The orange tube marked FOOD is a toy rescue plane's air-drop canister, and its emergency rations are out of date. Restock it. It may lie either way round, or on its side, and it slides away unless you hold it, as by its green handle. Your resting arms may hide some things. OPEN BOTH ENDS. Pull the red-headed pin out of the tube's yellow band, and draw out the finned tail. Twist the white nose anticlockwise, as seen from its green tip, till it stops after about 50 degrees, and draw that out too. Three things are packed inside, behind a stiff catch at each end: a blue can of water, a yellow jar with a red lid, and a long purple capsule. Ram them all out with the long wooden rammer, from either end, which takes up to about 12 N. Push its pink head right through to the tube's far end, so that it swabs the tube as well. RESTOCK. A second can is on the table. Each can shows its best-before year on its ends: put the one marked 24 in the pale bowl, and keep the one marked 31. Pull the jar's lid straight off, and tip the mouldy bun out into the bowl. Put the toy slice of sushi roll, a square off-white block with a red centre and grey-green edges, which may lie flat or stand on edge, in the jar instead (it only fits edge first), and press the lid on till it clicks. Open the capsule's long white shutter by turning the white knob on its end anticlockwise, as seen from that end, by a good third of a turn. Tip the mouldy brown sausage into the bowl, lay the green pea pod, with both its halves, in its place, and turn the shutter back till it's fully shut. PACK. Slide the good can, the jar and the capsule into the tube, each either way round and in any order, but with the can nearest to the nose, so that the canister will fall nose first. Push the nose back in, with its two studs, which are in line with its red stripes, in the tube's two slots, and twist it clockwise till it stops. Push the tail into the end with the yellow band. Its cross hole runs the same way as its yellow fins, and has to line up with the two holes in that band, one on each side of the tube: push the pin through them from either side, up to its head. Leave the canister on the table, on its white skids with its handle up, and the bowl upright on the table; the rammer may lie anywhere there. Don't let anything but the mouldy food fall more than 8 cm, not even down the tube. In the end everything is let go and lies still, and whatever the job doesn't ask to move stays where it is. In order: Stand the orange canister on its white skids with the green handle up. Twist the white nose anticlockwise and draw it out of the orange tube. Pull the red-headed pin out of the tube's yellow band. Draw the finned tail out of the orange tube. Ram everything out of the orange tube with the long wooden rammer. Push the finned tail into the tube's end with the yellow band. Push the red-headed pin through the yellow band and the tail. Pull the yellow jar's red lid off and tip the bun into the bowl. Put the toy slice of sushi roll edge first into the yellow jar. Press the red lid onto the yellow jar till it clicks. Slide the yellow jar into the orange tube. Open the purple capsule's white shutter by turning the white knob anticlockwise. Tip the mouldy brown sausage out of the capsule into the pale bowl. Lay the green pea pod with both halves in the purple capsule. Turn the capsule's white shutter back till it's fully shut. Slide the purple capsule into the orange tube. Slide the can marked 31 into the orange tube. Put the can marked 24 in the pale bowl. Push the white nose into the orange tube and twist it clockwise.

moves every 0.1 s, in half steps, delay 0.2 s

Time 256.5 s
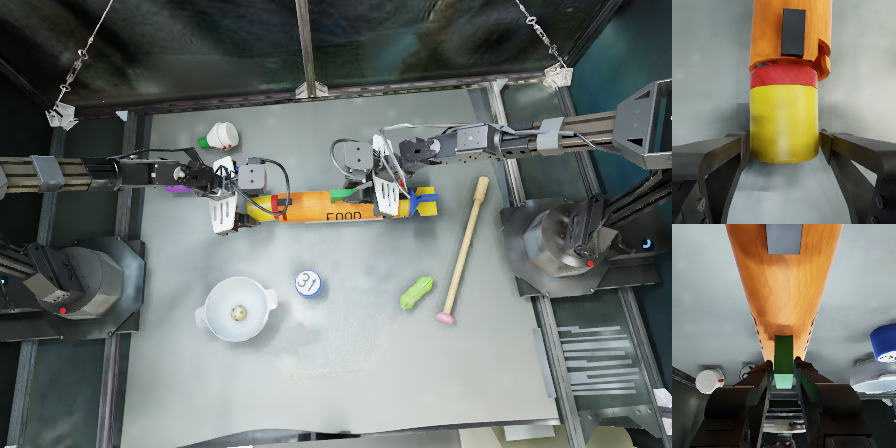C571 R501686327432573496505500400016 L455703326548588502490503599052

R496502489 L542488495504504495490
R498502495 L528490497
R496500494 L521488497503502495490
R496500494 L517490497503502495490
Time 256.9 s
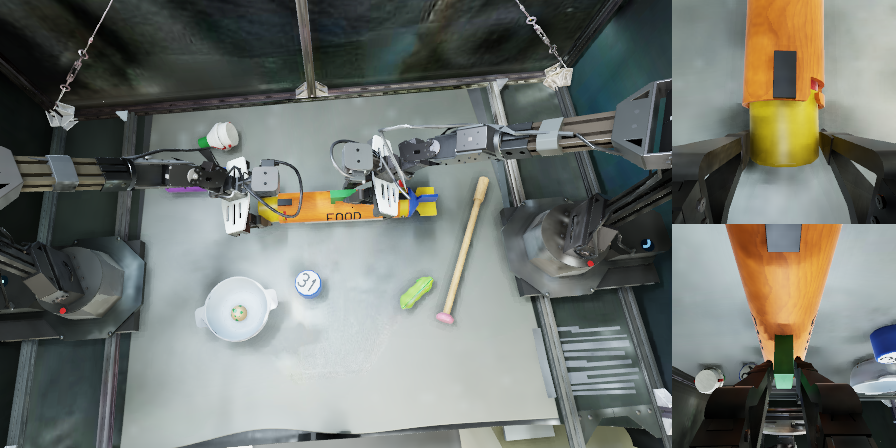C571 R500686327432573497506501400016 L461702325549587502493502600052

R498502495 L517490497503502495490
R496500494 L517490497503502495490
R496500494 L515490496
R498502495 L515490496
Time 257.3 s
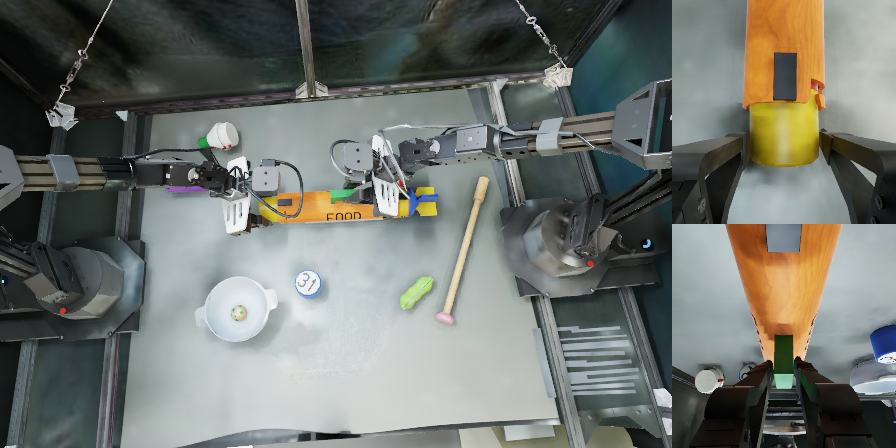C571 R500686327432573497506501400016 L462702325550587502493501600052

R498502495 L515490496
R496500494 L515490496
R496500494 L515490496
R498502495 L515490496
R498502495 L515490496
R498502495 L515490496
R496500494 L515490496
R498502495 L515490496
R496500494 L515490496
R496500494 L515490496
R498502495 L515490496
R496500494 L515490496
R498502495 L515490496
R496500494 L515490496
R496500494500500500529 L515490496502500496514
R498502495500500500529 L515490496502500496510
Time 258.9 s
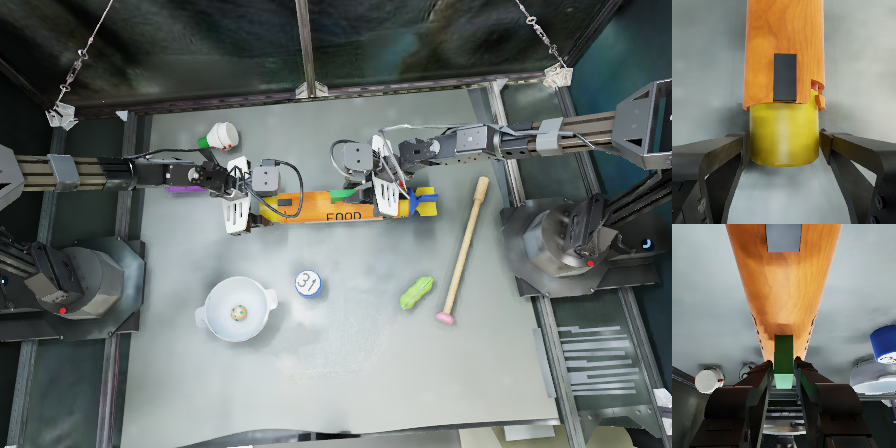C571 R500686327432573497506501400016 L462702326550587502493501600052

R497502492500498500523 L512490497502500496508
R499502493498498499505 L506494496
R500502491 L505494498
R499502493 L505494498
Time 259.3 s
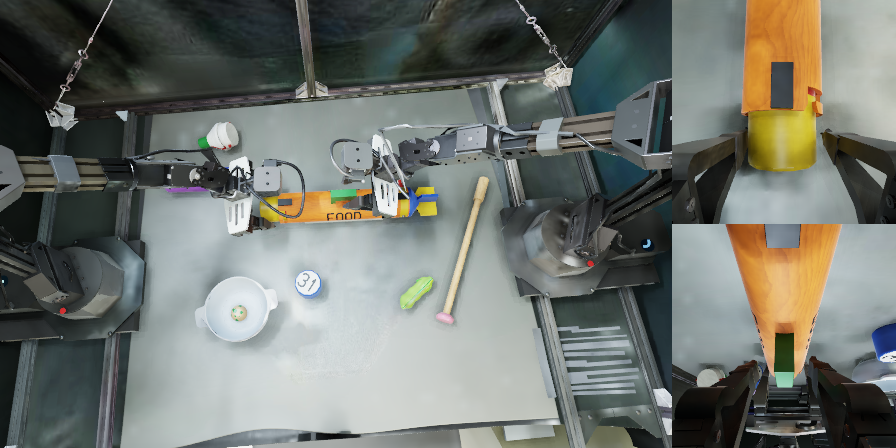C571 R500686327431573497505501400044 L463701325551586503493501600060

R499504493 L504494495
R499502493 L503494497
R499502493 L504494495
R499502493 L503494497
R499502493 L503494497
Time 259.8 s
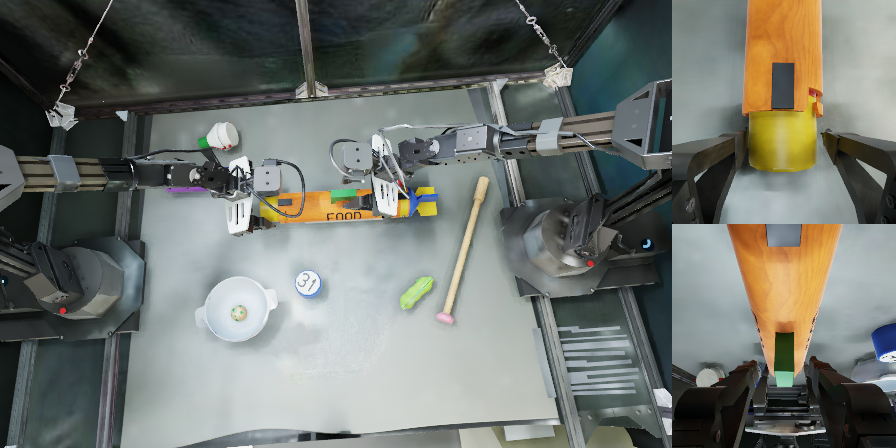C571 R500686327431573497505501400044 L463701325551586503493501600060

R499502493 L499482497
R499502493 L495470496
R501504494 L484448497502502496500
R499502493 L471436500503504495500
R499502493 L452434509501502494500
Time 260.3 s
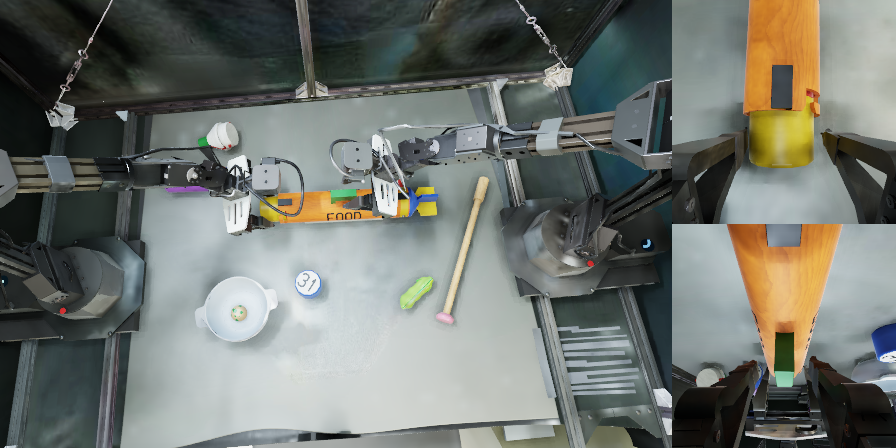C571 R500686327431573497505501400044 L463697325552586502493502600060

R501504494 L436442510499500493500
R499502493 L436450510499500493500
R499502493 L430460507498500490500
R501504494 L426468508497500488500
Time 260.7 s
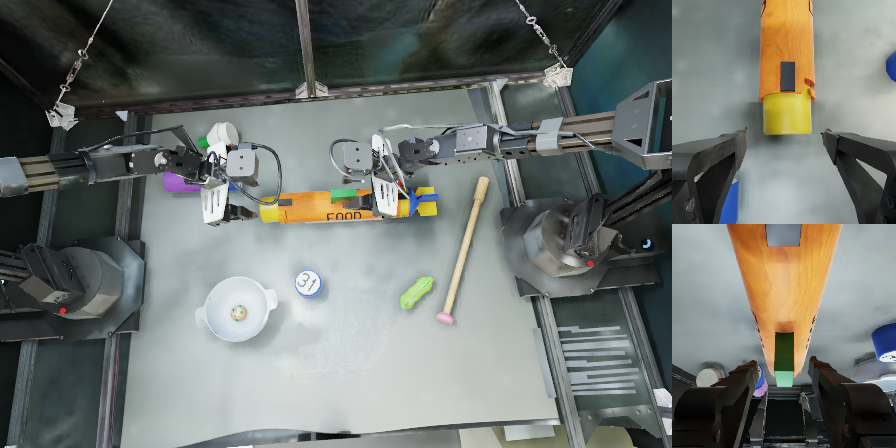C571 R500686327431573497505501400044 L454686327556583502494501600060

R501504494 L428472508498498486500
R499502493 L427480510498498486500
R499502493 L422488510496500485500
R501504494 L437492508495500487500
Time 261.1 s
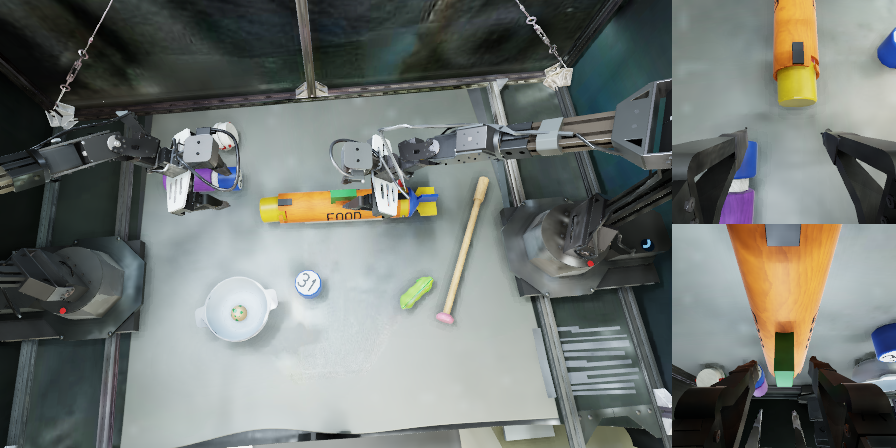C571 R500686327431573497505501400044 L440680330563578503495501600060

R501504494 L435498507495498487500
R499502493 L430502507496500485500
R501504494 L445504505496498489500
R501504494 L446508506494498489500
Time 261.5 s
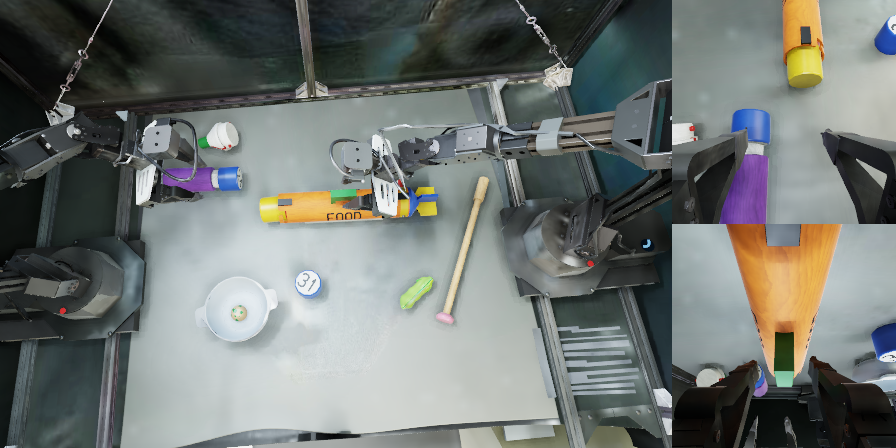C571 R500686327431573497505501400044 L429679333568573502496500600060

R499502493 L440512505495502487500
R499502493 L448512507494500489500
R501504494 L446516508492498488500
R499502493 L442522506493502486500
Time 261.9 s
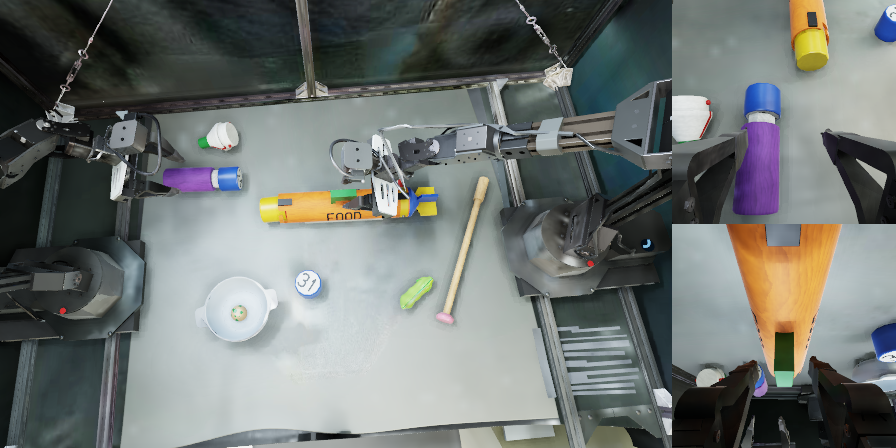C571 R500686327431573497505501400044 L418680337573569503495501600060

R499502493 L446520508493500486500
R501502494 L446524512492500483500
R501504494 L448530513496502480500
R501504494 L447528515496500480500
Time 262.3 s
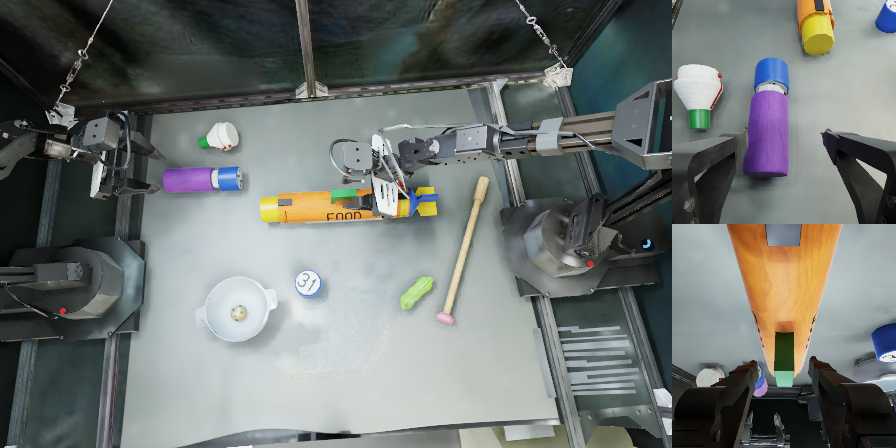C571 R500686327431573497505501400044 L408683339578563501497503600060

R501504494 L460528510497500483500
R501504494 L474528508497500483500
R501504494 L482526505498500486500
R501502494 L488522503497500488500
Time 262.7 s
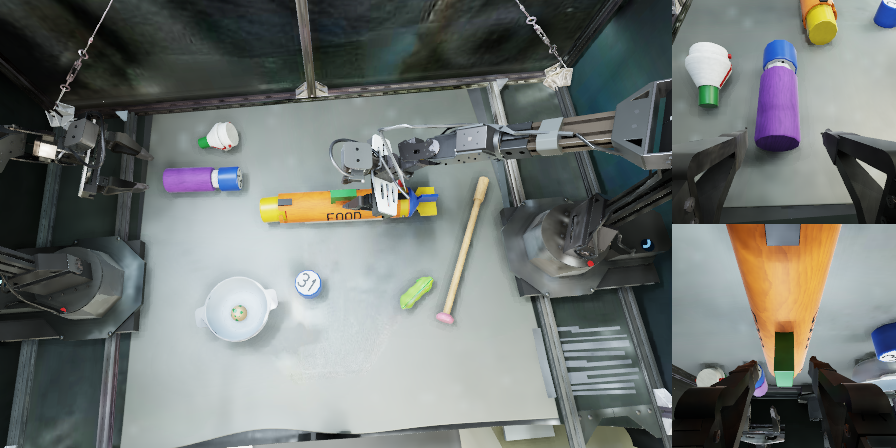C571 R500686327431573497505501400044 L400689342583555500497504600060

R501504494 L493514501498500490500
R501504494 L498512499500502491500
R501504494 L503512499499502493500
R501504494 L502512501499500493500
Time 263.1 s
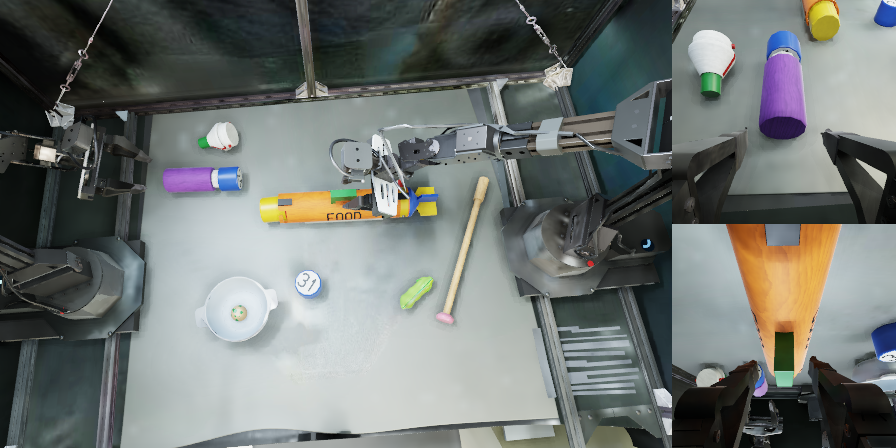C571 R500686327431573497505501400044 L398693343586551500497504600060

R501504494 L504514500499500493500
R501504494 L503510499499500493500
R501502494 L505506498
R500502496 L508504497
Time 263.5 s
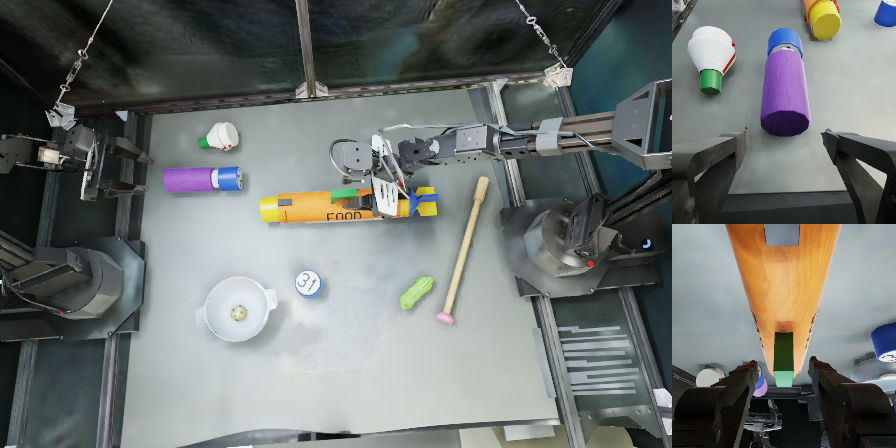C571 R500686327431573497505500400044 L398695343587549500498504600060

L506502496
L507500494
L507498494
L505498494
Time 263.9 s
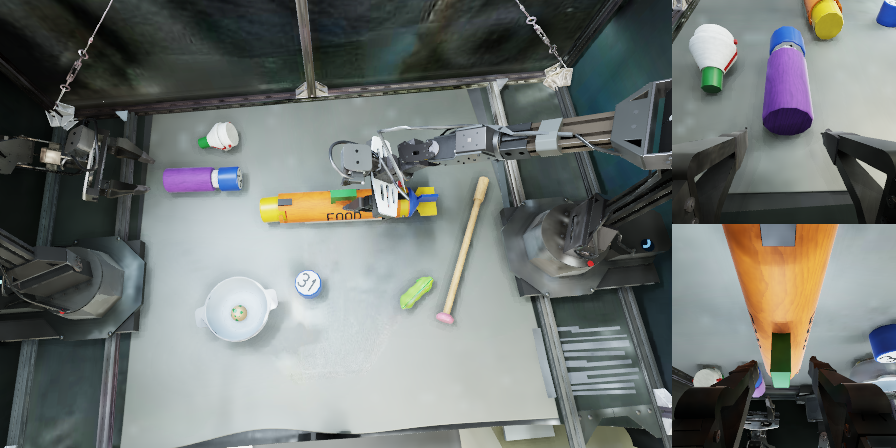C571 R500686326432573496506501400044 L398696344588548501497504600060

L505498494
L505498494
L505498494
L507498494
L506498492
L505500494
L505500494
L505500494
L505500494
L514504493
L522508495496498498500
L531516495
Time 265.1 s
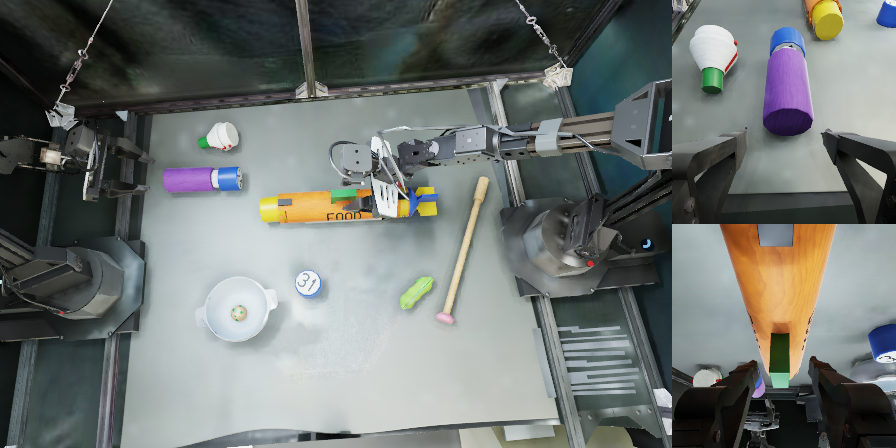C571 R500686326432573496506500400044 L398696344588548501497504600060

L533518495496496500500
L533518495
L522512495
L519510498
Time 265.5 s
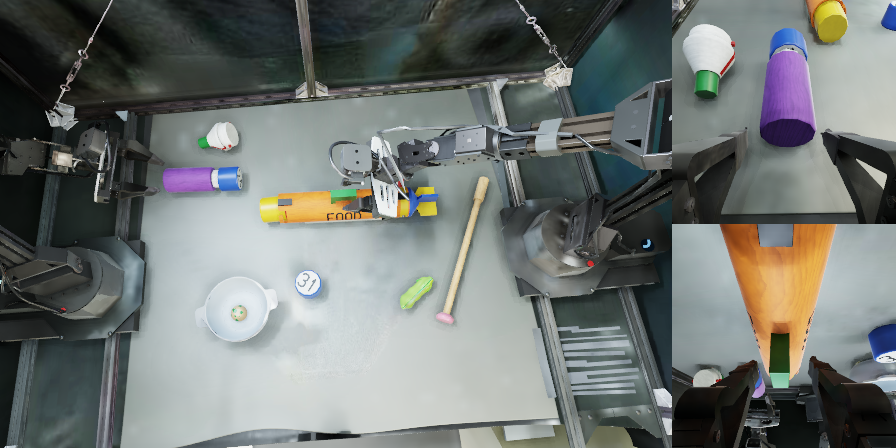C571 R500686326432573496506500400044 L404698344588547501495506600060

L517510497
L518510495
L516510494
L515508496
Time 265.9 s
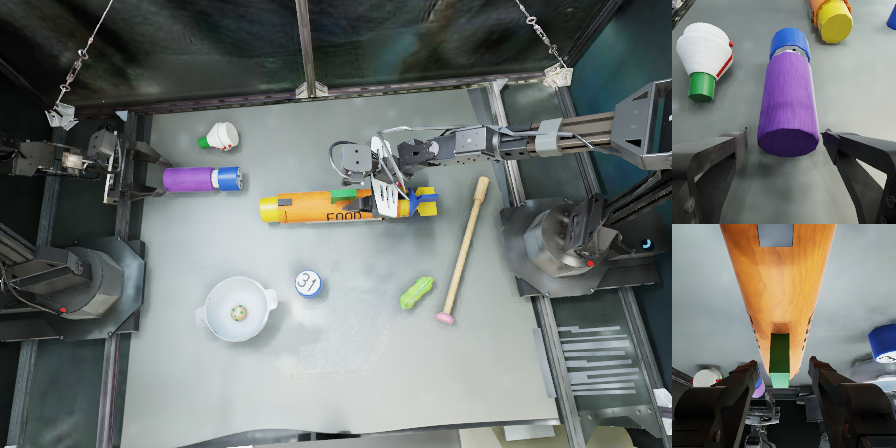C571 R500686326432573496506500400044 L406700344588547502495506600060

L513508495
L511508494
L507506494
L504502495
